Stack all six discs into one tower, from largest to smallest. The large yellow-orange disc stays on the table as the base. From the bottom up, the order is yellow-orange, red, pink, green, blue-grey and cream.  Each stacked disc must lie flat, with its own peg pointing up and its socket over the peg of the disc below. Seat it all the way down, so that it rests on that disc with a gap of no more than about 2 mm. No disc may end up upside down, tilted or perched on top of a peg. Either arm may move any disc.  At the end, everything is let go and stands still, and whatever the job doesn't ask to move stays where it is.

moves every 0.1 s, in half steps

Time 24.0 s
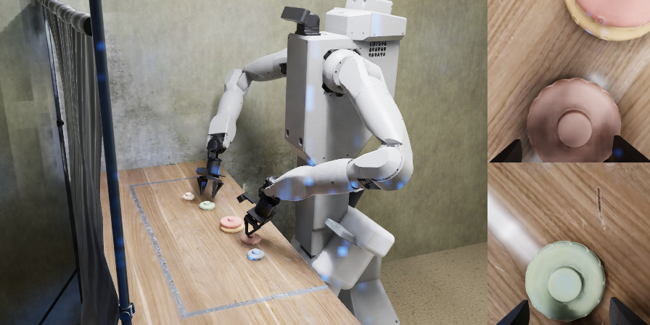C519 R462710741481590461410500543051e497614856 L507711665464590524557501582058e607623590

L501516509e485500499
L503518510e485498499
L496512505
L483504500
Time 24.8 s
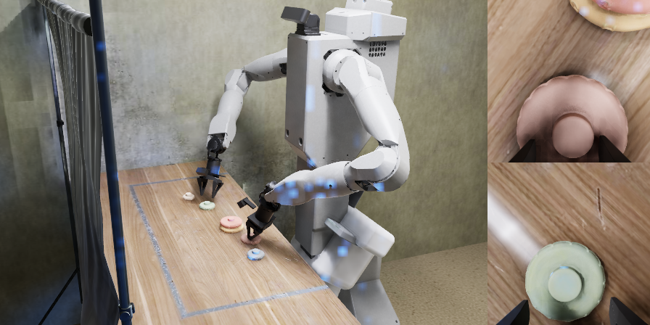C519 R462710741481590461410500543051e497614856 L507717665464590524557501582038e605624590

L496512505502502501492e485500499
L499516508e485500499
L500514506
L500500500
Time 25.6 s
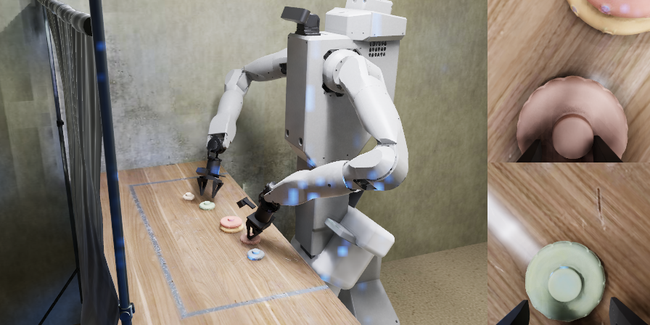C519 R462710741481590461410500543051e497614856 L507716665464590525558501582033e604623590

L501498503500500500526
L504494501500500500526
L497494501498500499515
L493496513
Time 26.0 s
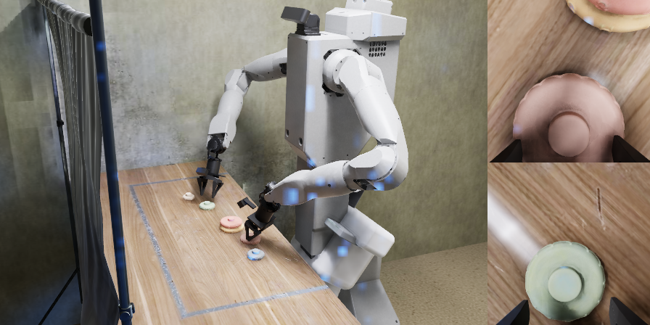C519 R462710741481590461410500543051e497614856 L508717665465590524558501582058e604623590

L492496512
L492500510501500503480
L495506507501500503480
L497508508502502501484e486498497
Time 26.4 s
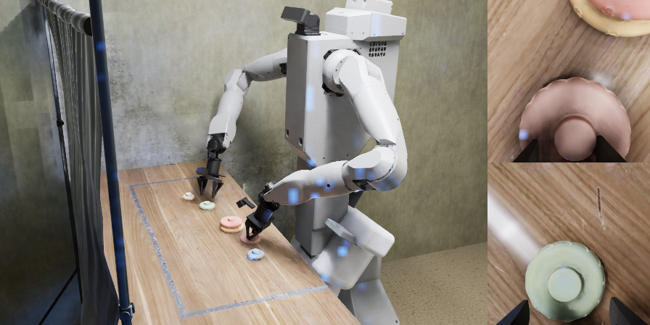C519 R462710741481590461410500543051e497614856 L506717665463590523557503582037e603623590

L499512508e484498498
L499510508
L500500500500500500500
L500500500500500500507
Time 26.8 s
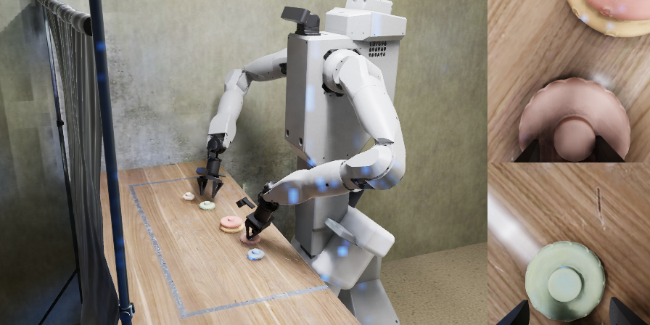C519 R462710741481590461410500543051e497614856 L506717665464590523558502581035e602622589

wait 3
L502502501
L502498501
L500498500500500500490
hold
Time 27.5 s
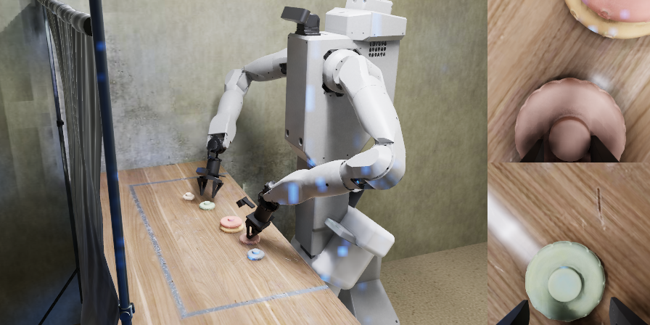C519 R462710741481590461410500543051e497614856 L506716666464590524558502581028e602622589

L500500500500500500490
L500500500500500500494
L502500501500500500494
L500500500500500500494
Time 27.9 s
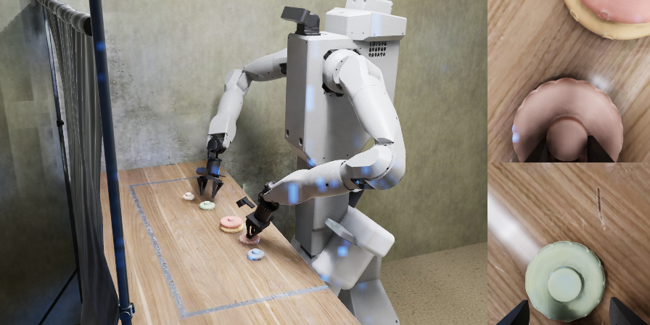C519 R462710741481590461410500543051e497614856 L506716666463590524558502581026e602622589

L498484506500502500474
L495466509501504498490
L484450526501506498490
L467436544503506503490
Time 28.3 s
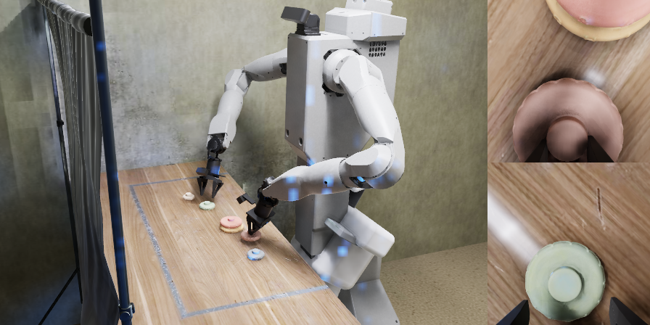C519 R462710741481590461410500543051e497614856 L507712668467591525560500580025e600622589

L451430559502506505490
L446432574503508503490e433514510
L457450567503508503490e435508509
L466464543502506505490
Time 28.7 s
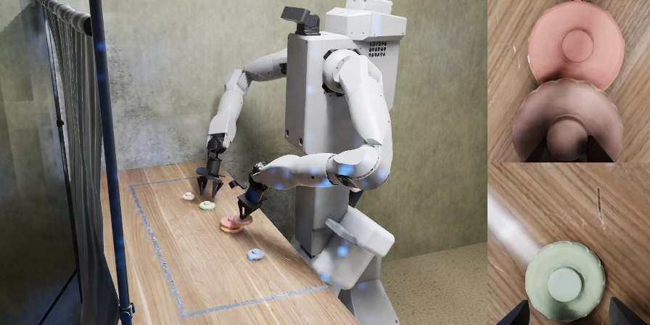C519 R462710741481590461410500543051e497614856 L499702680467590527563499577025e591624590

L477476522
L486484514
L490486516500502500490e470484496
L489486517502504501490e465478492
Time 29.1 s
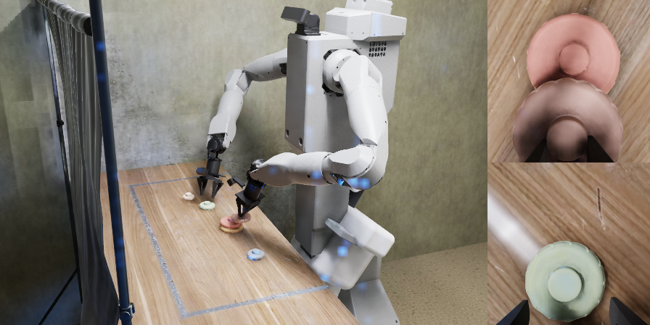C519 R462710741481590461410500543051e497614856 L499702681469591527564499577025e587623591

L479478516503506503490
L472474513502504507490
L479482512500502506490
L492492510e482490498
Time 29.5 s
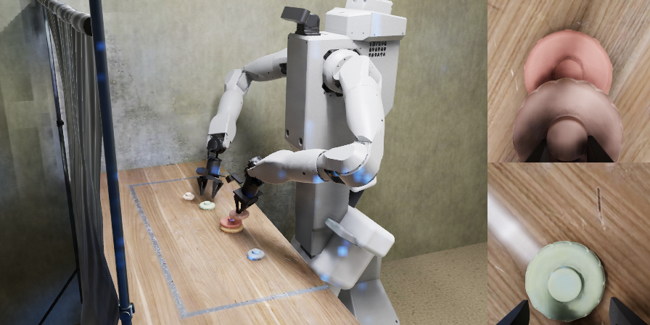C519 R462710741481590461410500543051e497614856 L497700683469591528566500575025e583621590

L495494507e484488496
L490488503
L484486503
L488488504
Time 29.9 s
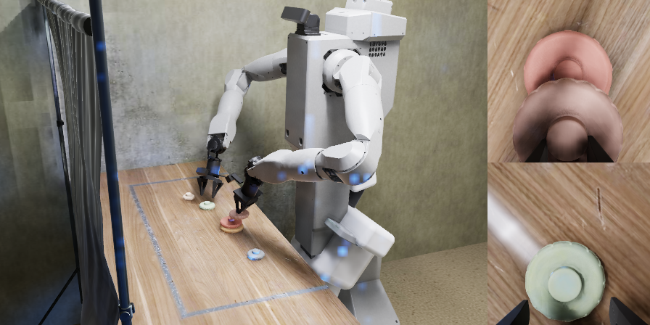C519 R462710741481590461410500543051e497614856 L496699684469591528566500575025e582620590

L497496503
hold
hold
hold
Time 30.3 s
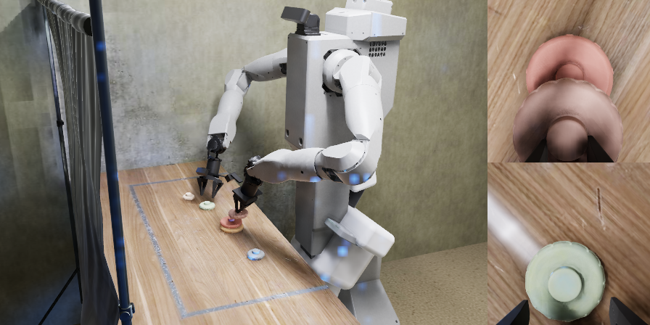C519 R462710741481590461410500543051e497614856 L496699684468590528566500575025e581620590

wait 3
L486500516
L471500528
L477500528
L480496520
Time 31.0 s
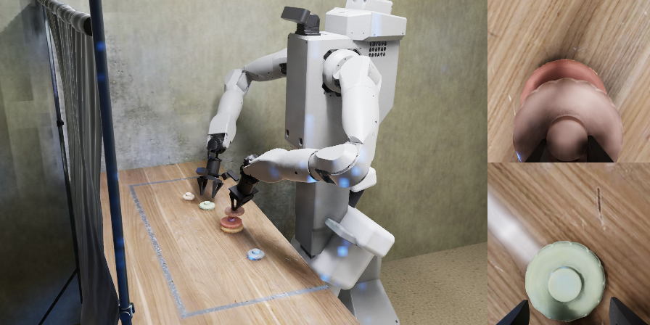C519 R462710741481590461410500543051e497614856 L492699689467590529566500575025e577623592

L480500514e468496506
L483500511e467490503
L482496508
L489504507
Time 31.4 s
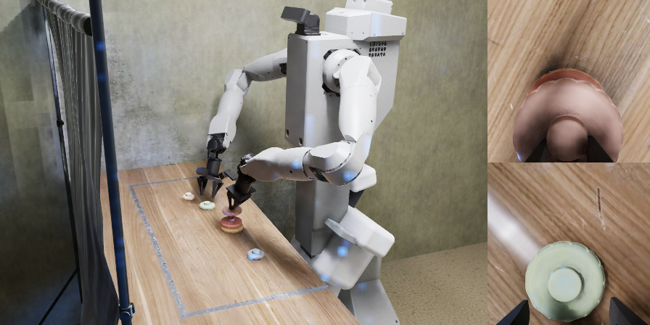C519 R462710741481590461410500543051e497614856 L489699690468590528566500575025e573622593

L496516501
L500520500
L503520499
L504520501
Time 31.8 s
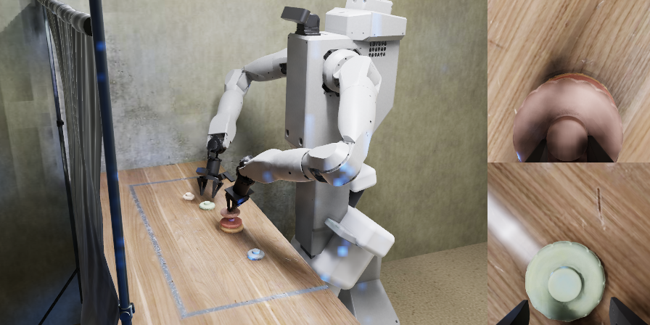C519 R462710741481590461410500543051e497614856 L488701690467590528566501575025e572622594

L503520503
L504518501
L504512501
L504508501
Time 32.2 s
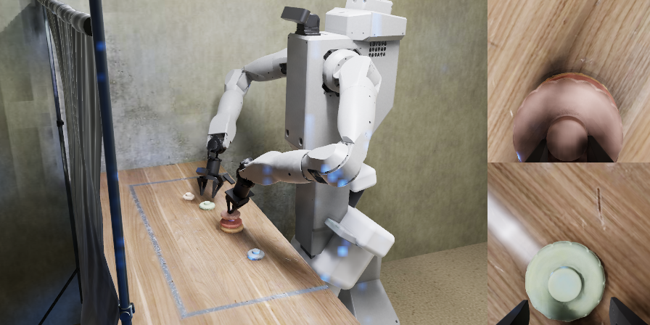C519 R462710741481590461410500543051e497614856 L488703690467590528566501575025e572623594

L504504501
L504504501
L502504501
hold
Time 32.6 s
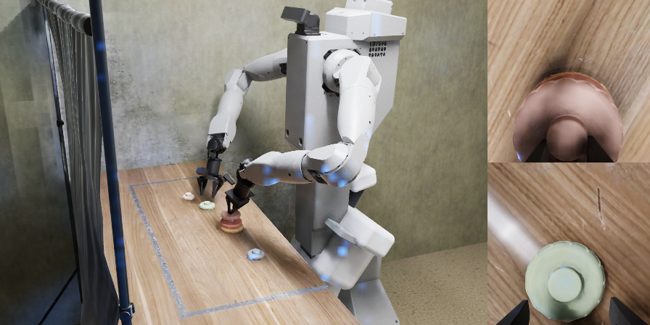C519 R462710741481590461410500543051e497614856 L488704690467590528566501575025e572623594

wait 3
L502500501
L503502503
L501506503
L499508502
L500508500
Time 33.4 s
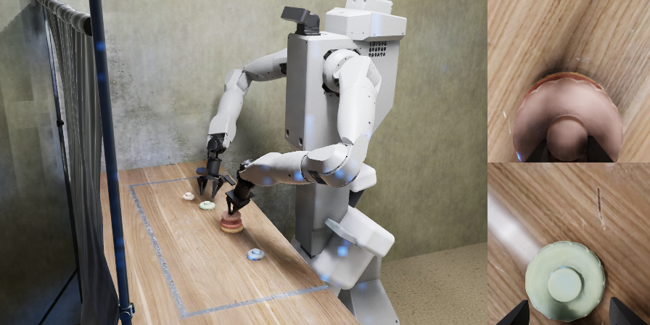C519 R462710741481590461410500543051e497614856 L489705691467590528566500575025e572624595

L499508497
L500510500
L500510500
L500510500
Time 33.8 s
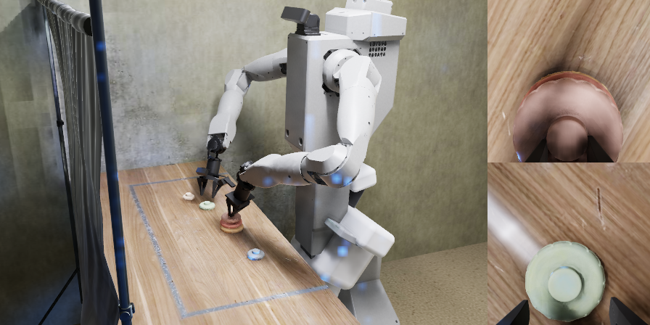C519 R462710741481590461410500543051e497614856 L489707690467590528566501575025e572624595

L500510500
L500510500
L501510503
L500500500
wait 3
R501502496
R501506492
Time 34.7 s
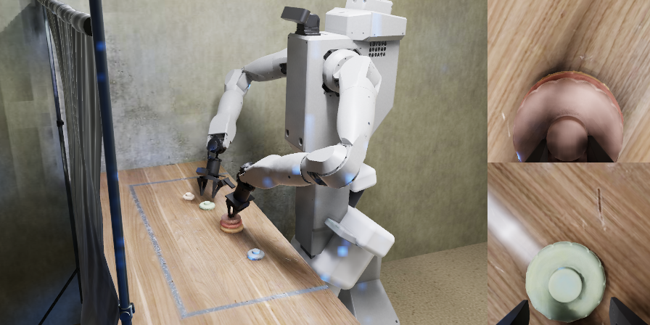C519 R462710740481590461410500543051e497614856 L489707690467590528566501575025e572625595

R502510488
R503508492
R502510494
R501514498
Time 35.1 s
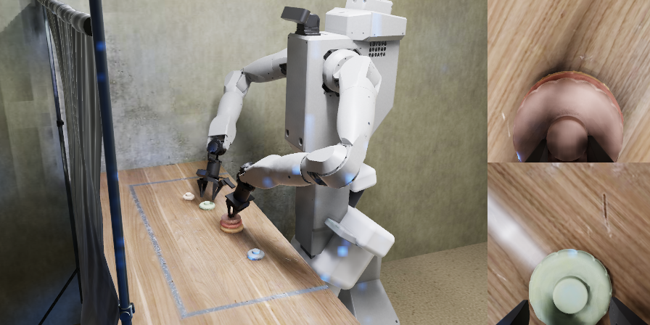C519 R462712739481590461410500543051e496615855 L489707690467590528566501575025e572625595

R501514498
R503514497
R501516498
R501514503
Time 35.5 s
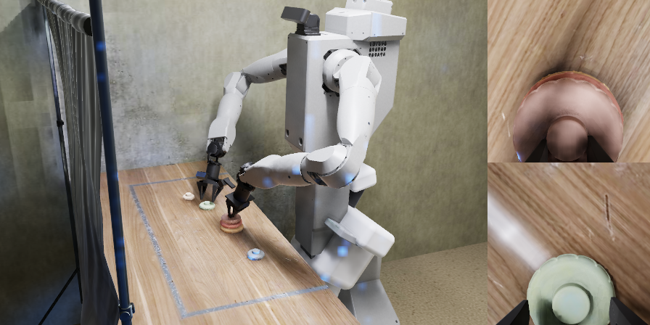C519 R462714738481590461410500544051e496617854 L489707690467590528566501575025e572625595

R501514503502500501494
R501512503502500501494e509514499
R500514500500500500487e509514499
R506516502500500500491
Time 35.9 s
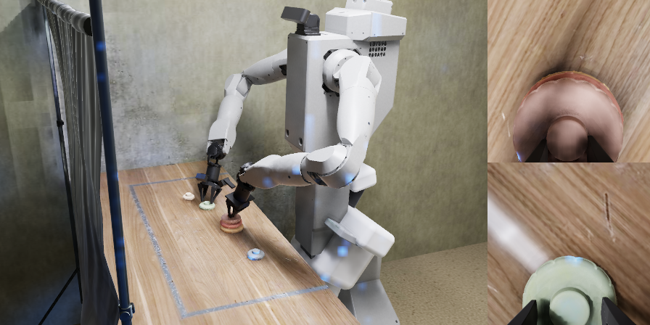C519 R462716738481590461410500544038e497619853 L489707690467590528566501575025e572625595

R505518504502500501492
R499514502
R501512503
R499512502
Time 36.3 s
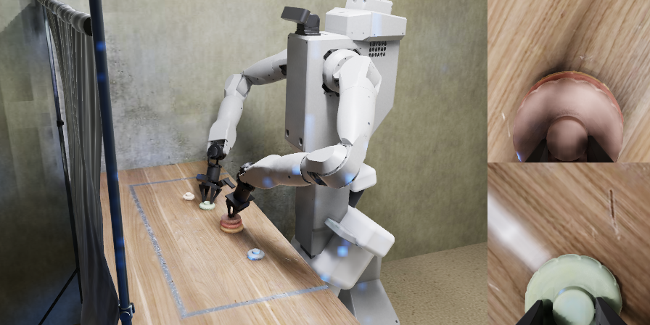C519 R462716738481590461410501544033e497619853 L489707690467590528566501575025e572625595

R499512502
R500500500500500500500
hold
R501500503
hold
R499500502 L500500500500500500516
R499498502 L500500500500500500516
R499498502500500500487 L500502500500500500514
R500498500500500500487
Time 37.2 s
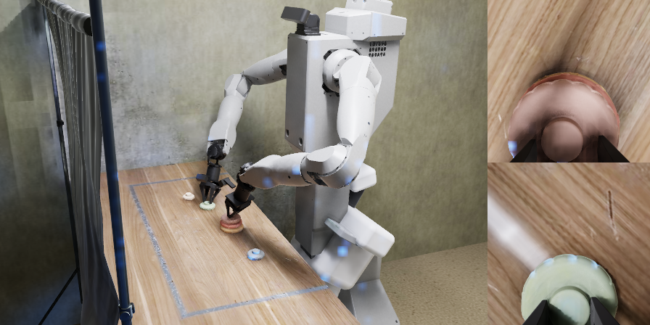C519 R462716738481590461410500544027e497619853 L489707691467590529566500575039e572625595

R502500501500500500493
R500500500500500500494
R500500500500500500494
R500500500500500500504
R503488497500494500490 L499488497
R507476492500490500490 L501476498
R516464478500488500490 L511464474500496500510
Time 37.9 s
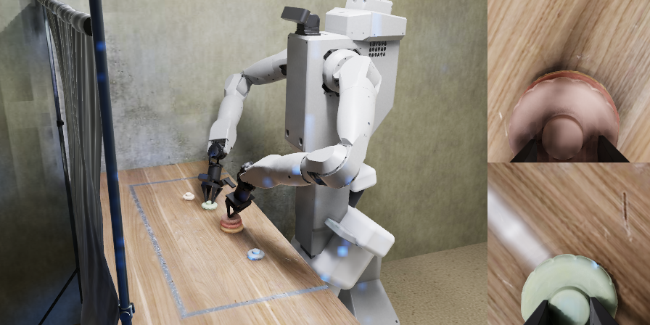C519 R465715737484590460409501541026e497618853 L490706691468590528566500575041e573624594

R515458469501488503490 L523458455502492501510
R508468471499490502490 L515468446499490502506
R511474470499492502490 L518476438498490499500
R517476466499492502490 L526476439500492500500
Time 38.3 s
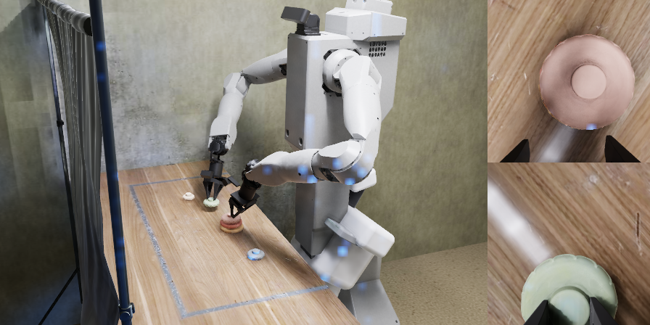C519 R467710733486591460406501535026e495618852 L494702681466591526562501579049e581619590

R523472459499492502490 L531470437502492501500
R516476467497494501490 L520478444500494500500
R516478467497494501490 L519478441500492500500
R517478466499492502490 L522474440499492502500
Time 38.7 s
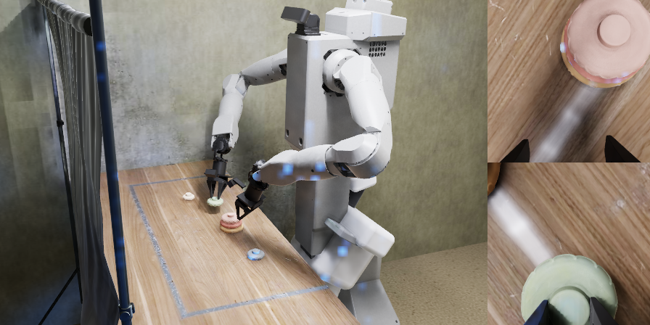C519 R471706727487590459405500531026e494619850 L499698671466591525558500582049e590613585

R520474461499492502490 L529472436501492503500
R517478464498494499490 L520480444499494502500e558472487
R517480466498494499490 L519480441499494502500e557472489
R517480464499492502490e479498475 L530482441500492500500
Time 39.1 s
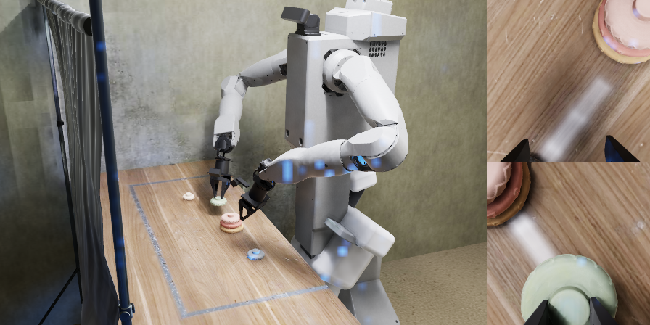C519 R475703721489590459404500527026e492620846 L502694660462590523554502584049e601606582

R521476459499492502490e474498472 L544486437503492497500
R515476463497492501490 L530488445501492498500
R517480466499492502490 L524486445498492499500
R519482464500492500490 L527484442500494500500
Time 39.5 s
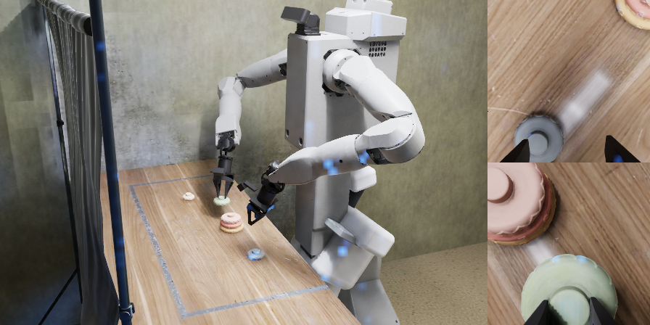C519 R479700715490590458402500522026e488621842 L509692649463590521550500587049e611599581

R525480460500492500490 L531480437502494501500
R521482465498494499490 L525484441497492501500
R521484465498494499490 L523486440497492501500
R519484464500492500490e477496468 L525486443502492501500
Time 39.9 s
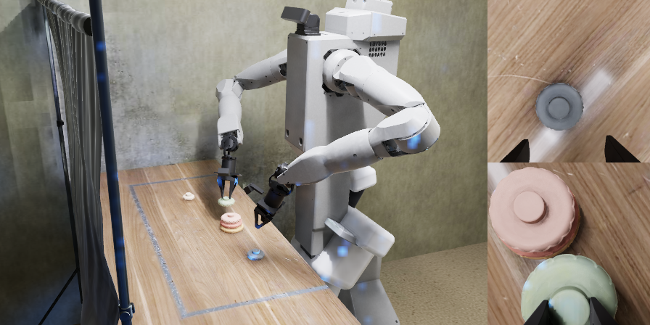C519 R483698709493590458402500518026e486622837 L514691639462590520546500589049e620592580

R519482464499492502490e475494468 L527486444502492501500
R515478463499494502490 L525488443498492499500
R506484477 L514492467
R508490484500494500490 L508496477499496502500
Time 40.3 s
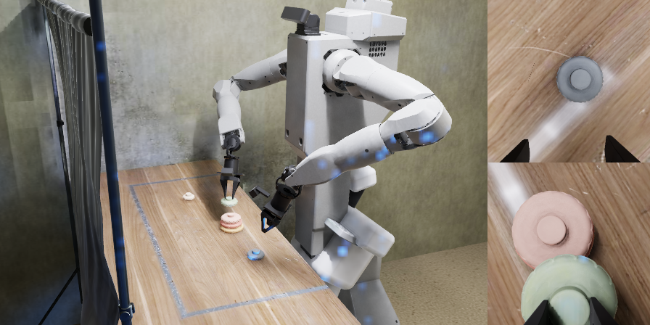C519 R486696704494590458401500514026e483622832 L518690629461591517542501591049e626587581

R510492484499494502490 L507498479501496503500
R506490483499494502490 L510498478502494501500
R509490482497494501490e483488483 L509498474
R507492486e484486486 L509500482
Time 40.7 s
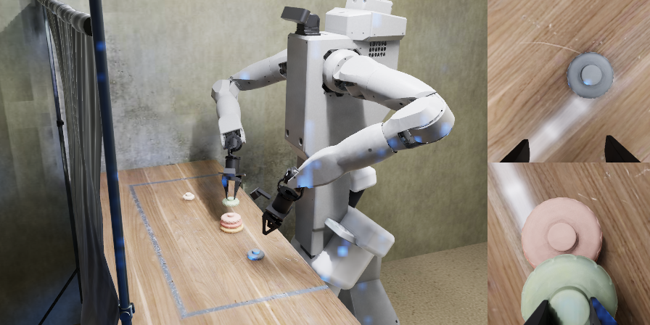C519 R488696703495591458401500511026e481622830 L519690626460590517540501592049e628586581

R500490487499494502490 L505504493502496501500
R501488485499492502490 L499508502502492501500
R503490486499492502490 L499512504500492500500
R503494491500494500490 L496512505500494500500
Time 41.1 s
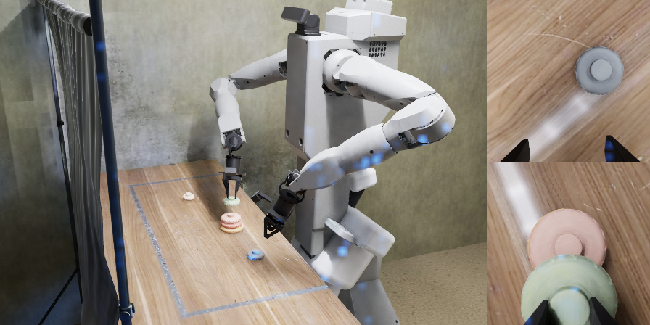C519 R489694700497590457400500507026e479620829 L520692624459590514535501594049e628586581

R502496494 L497506509
R497496497 L497500509
R496498499 L499496504
R496498499 L499496504
R496498499 L499496504
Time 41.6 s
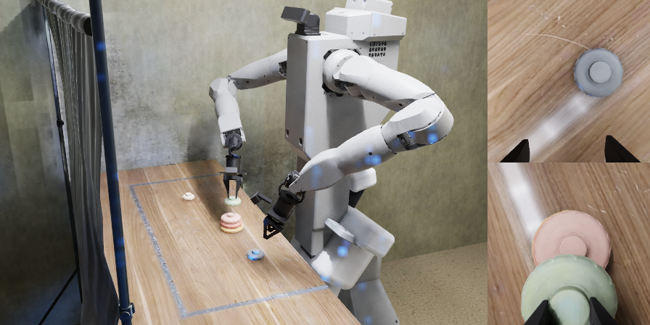C519 R489694700497590457400500506026e479620828 L519693624459590514535501594049e627587581

L499496502
hold
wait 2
R498500482 L492512516502502501500
R496502464 L483524530
